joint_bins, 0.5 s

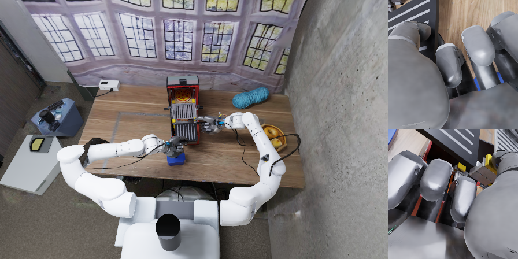R joints -5 -47 -48 -81 111 -62 -16, 587 -51 206, 6 100 0, 0 0 100, 25, tips -44 -148 235, -43 -183 236, -15 -137 142, 7 -135 145, 23 -142 130. L joints -17 68 98 -141 -147 -10 53, 457 -7 205, 48 -87 -11, -19 2 -98, 3, tips -31 157 225, -32 170 226, -12 139 145, 10 140 147, 28 145 133. Camera -161 -49 1350, 52 0 -86, 4 -100 2

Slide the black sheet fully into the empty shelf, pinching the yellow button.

128 128 128 128 128 128 128 0 128 128 128 128 128 128 128 128 128 128 128 128 128 128 128 131 135 131 120 137 123 124 0 128 128 128 128 128 128 128 128 128 128 128 128 128 128 128
